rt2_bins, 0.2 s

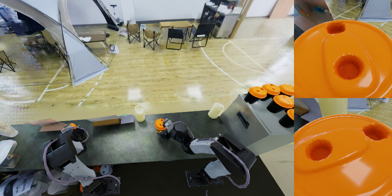R 307 -91 78, 69 60 -40, 65 -76 -2, 73. L 345 575 46, 68 63 -38, 68 -74 -1, 68. Camera -61 28 850, 65 -3 -76, -7 -100 -2

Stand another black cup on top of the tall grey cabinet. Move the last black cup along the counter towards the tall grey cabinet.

0 128 128 133 128 128 128 60 128 128 129 128 128 128 76
